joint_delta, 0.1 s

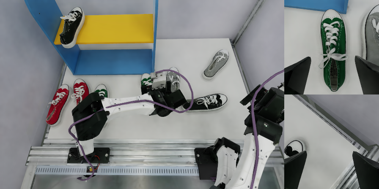R joints -32 33 41 -39 16 10, 168 -454 211, 56 -66 -51, -76 -65 0, 86. L joints -67 109 80 -40 -62 -64, 284 -11 139, 88 19 -44, 20 -98 -2, 84. Camera -111 24 859, 47 3 -88, 0 -100 -3

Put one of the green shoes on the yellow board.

L531524502549563528501
